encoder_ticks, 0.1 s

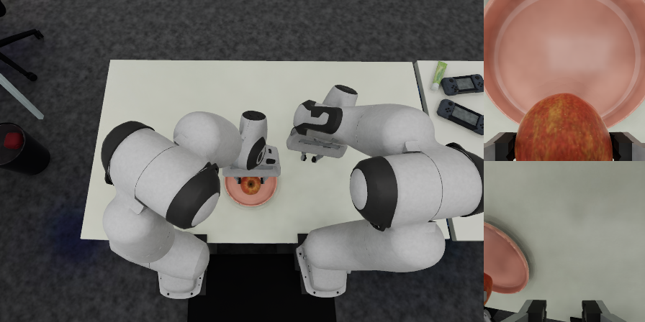R joints 4 -1 -2 -154 17 124 37, 308 -201 124, -46 23 -86, -11 -97 -20, 27. L joints -19 8 -20 -151 -20 135 23, 239 5 84, -47 1 -88, 0 -100 -1, 71. Camera -39 51 1126, 32 -1 -95, -1 -100 1
2097,2035,2026,301,2243,3457,2473,27,1831,2139,1825,329,1819,3579,2311,71

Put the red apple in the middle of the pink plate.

2098,2038,2024,303,2244,3454,2471,28,1832,2146,1825,338,1820,3575,2309,64
